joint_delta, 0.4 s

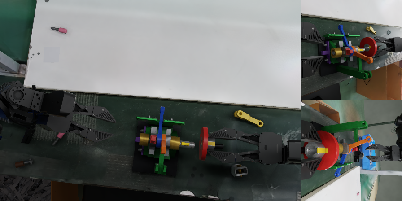R joints -74 -81 133 -103 -48 -45 39, 252 -157 67, 0 95 -30, 100 -1 -4, 34. L joints 0 79 -10 -138 37 28 -56, 267 125 134, -8 -71 -70, -99 11 0, 28. Camera 203 9 893, 18 2 -98, 9 -100 0

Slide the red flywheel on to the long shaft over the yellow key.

R518515504502507484477466 L500500500500500500500501
